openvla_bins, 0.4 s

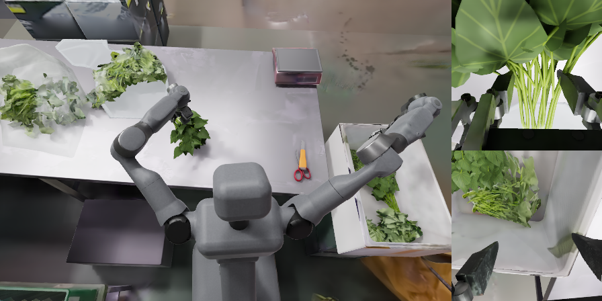R 750 -53 1203, -2 35 94, -98 20 -10, 87. L -275 -175 1383, -21 24 95, -74 60 -31, 50. Camera 1251, -1 -47 -88

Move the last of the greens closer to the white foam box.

128 128 128 128 128 128 254 129 127 126 129 128 130 126
